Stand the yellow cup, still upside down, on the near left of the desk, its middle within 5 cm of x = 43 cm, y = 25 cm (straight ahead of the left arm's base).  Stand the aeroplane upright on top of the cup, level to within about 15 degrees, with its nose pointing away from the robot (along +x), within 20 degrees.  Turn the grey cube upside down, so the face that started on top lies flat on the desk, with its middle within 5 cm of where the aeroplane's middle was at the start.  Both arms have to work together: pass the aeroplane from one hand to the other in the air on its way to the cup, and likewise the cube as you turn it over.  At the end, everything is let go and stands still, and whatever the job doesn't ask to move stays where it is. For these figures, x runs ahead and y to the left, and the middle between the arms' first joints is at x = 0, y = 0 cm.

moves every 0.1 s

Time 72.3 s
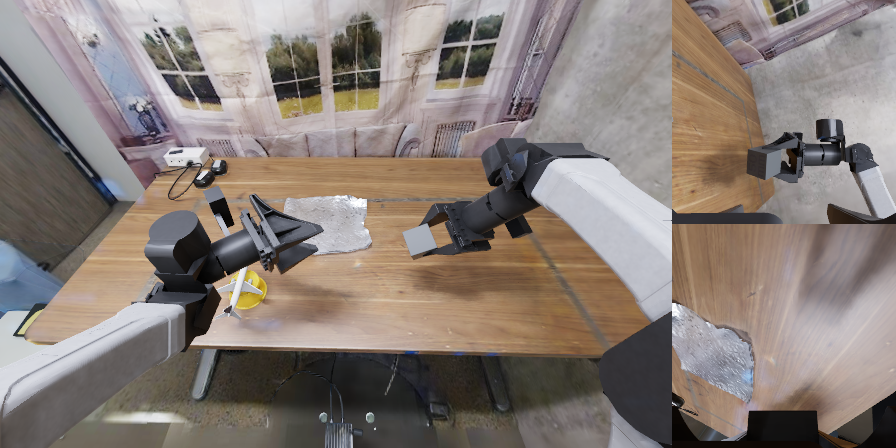C546 R543606335461589524524534409049 L493586321582500557517405475074

R520521513500496474490 L478481498498504500500
R522522515500495472490 L475479500499503500500
R524522515500496471490 L485486498499503500500
R525523514500496471490 L495493495499504500500
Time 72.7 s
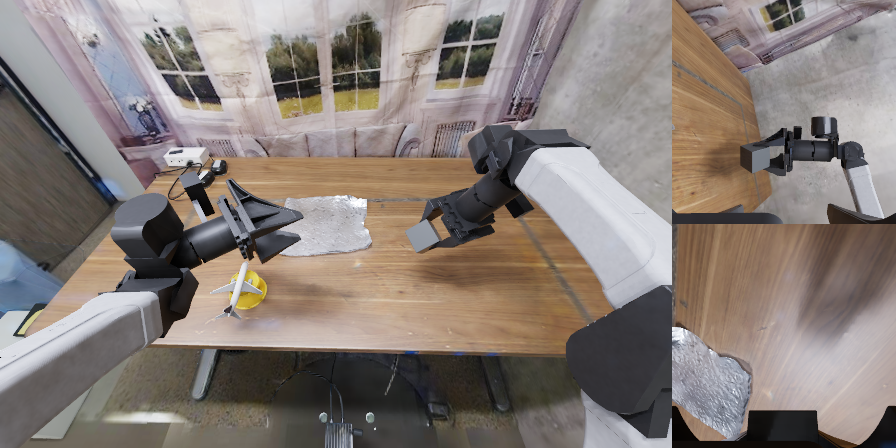C546 R548609342485595528538532413049 L486580323583500556517405475074

R527524512500496471490 L501498493498504500500
R527523513501496470490 L502499494499503500500
R527521514501496470490 L502498495
R527520518502496470490 L502497496
